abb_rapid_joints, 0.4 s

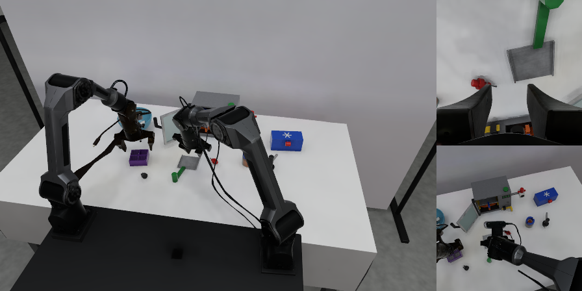R joints 43 128 -91 -18 47 71, 356 14 102, 34 -2 -94, 22 97 6, 38. L joints -12 115 -63 10 32 -33, 377 250 70, 19 2 -98, -24 97 -2, 95. Camera -498 -229 888, 75 13 -65, 18 -98 0
T_ROB_R: MoveAbsJ [42.7,127.8,-90.8,-18.5,47.5,70.9], vmax, fine, tool0;
T_ROB_R: g_MoveTo 38.0;
T_ROB_L: MoveAbsJ [-11.7,115.2,-63.1,10.4,32.2,-32.7], vmax, fine, tool0;
T_ROB_L: g_MoveTo 95.4;

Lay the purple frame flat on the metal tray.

T_ROB_R: g_MoveTo 39.1;
T_ROB_L: MoveAbsJ [-11.9,115.3,-63.1,11.2,33.4,-33.3], vmax, fine, tool0;
T_ROB_L: g_MoveTo 96.3;
